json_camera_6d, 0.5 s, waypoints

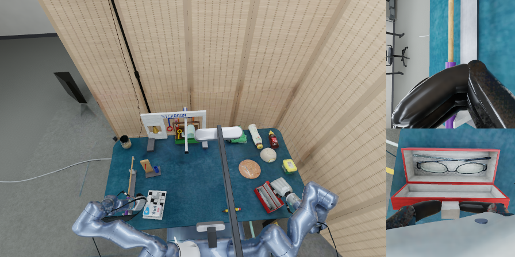R 504 391 1123, -5 64 77, -39 -72 57, 21, tips -6 97 114, -22 113 142, -25 79 89, -39 79 74, -58 82 68. L -388 452 1147, -73 17 66, 66 40 63, 56, tips 6 87 131, 23 133 146, 24 77 86, 39 75 74, 56 75 66. Camera 1249, -3 -62 -79
{"right": {"position": [0.504, 0.391, 1.123], "rotation": [-0.921, 0.272, -0.279, -0.387, -0.723, 0.573], "gripper": 0.021, "thumb": [-0.006, 0.097, 0.114], "index": [-0.022, 0.113, 0.142], "middle": [-0.025, 0.079, 0.089], "ring": [-0.039, 0.079, 0.074], "little": [-0.058, 0.082, 0.068]}, "left": {"position": [-0.388, 0.452, 1.147], "rotation": [0.157, -0.898, 0.411, 0.664, 0.404, 0.629], "gripper": 0.056, "thumb": [0.006, 0.087, 0.131], "index": [0.023, 0.133, 0.146], "middle": [0.024, 0.077, 0.086], "ring": [0.039, 0.075, 0.074], "little": [0.056, 0.075, 0.066]}}

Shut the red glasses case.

{"right": {"position": [0.479, 0.401, 1.118], "rotation": [-0.896, 0.444, -0.007, -0.365, -0.729, 0.578], "gripper": 0.015, "thumb": [-0.006, 0.097, 0.114], "index": [-0.022, 0.113, 0.142], "middle": [-0.025, 0.079, 0.089], "ring": [-0.039, 0.079, 0.074], "little": [-0.058, 0.082, 0.068]}, "left": {"position": [-0.388, 0.452, 1.147], "rotation": [0.156, -0.898, 0.411, 0.664, 0.404, 0.629], "gripper": 0.053, "thumb": [0.006, 0.086, 0.131], "index": [0.023, 0.133, 0.146], "middle": [0.024, 0.077, 0.086], "ring": [0.039, 0.075, 0.074], "little": [0.056, 0.075, 0.066]}}
